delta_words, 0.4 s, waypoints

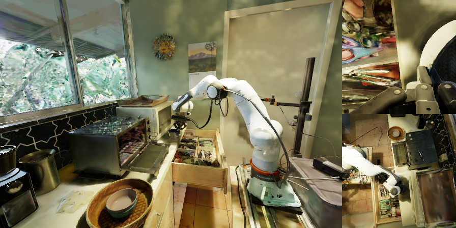R 62 450 1227, -10 99 4, -93 -11 36, 4. Camera 495, -1 21 98, 100 4 0

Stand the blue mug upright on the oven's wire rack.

R left 5 up 129 near 15 tipaway 0 close 4
